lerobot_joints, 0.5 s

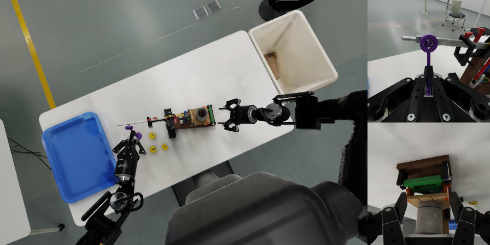R joints 51 -40 -21 87 63 -1 -1, 301 -153 91, 28 54 -80, -91 42 -3, 62. L joints -11 48 -17 -105 -56 -23 -25, 343 229 187, 86 -36 -35, -37 -93 6, 5. Camera 235 51 926, 11 -4 -99, -33 -94 0
{"right_j1.pos": 51.4, "right_j2.pos": -40.2, "right_j3.pos": -21.1, "right_j4.pos": 87.5, "right_j5.pos": 63.2, "right_j6.pos": -0.8, "right_j7.pos": -1.3, "right_grip.pos": 70, "left_j1.pos": -10.6, "left_j2.pos": 48.4, "left_j3.pos": -17.2, "left_j4.pos": -104.9, "left_j5.pos": -56.1, "left_j6.pos": -22.8, "left_j7.pos": -24.9, "left_grip.pos": 6}

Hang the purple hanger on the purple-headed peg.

{"right_j1.pos": 51.4, "right_j2.pos": -40.2, "right_j3.pos": -21.1, "right_j4.pos": 87.5, "right_j5.pos": 63.2, "right_j6.pos": -0.8, "right_j7.pos": -1.3, "right_grip.pos": 71, "left_j1.pos": -9.9, "left_j2.pos": 45.1, "left_j3.pos": -18.0, "left_j4.pos": -100.1, "left_j5.pos": -53.5, "left_j6.pos": -26.3, "left_j7.pos": -23.7, "left_grip.pos": 0}
